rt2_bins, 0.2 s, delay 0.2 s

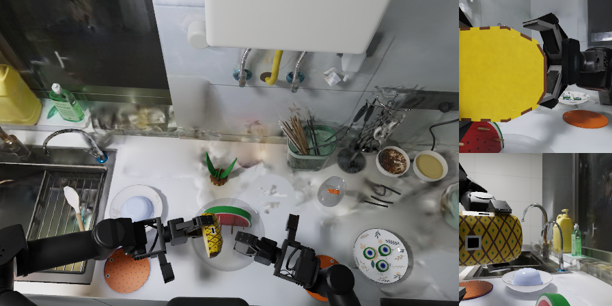R 322 -45 188, 30 95 0, 1 0 -100, 103. L 364 17 177, 30 -95 -10, -2 10 -99, 82. Camera 52 -26 1252, 45 0 -89, 5 -100 2

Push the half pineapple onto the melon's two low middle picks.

0 127 128 127 128 129 128 7 130 125 130 122 127 130 158
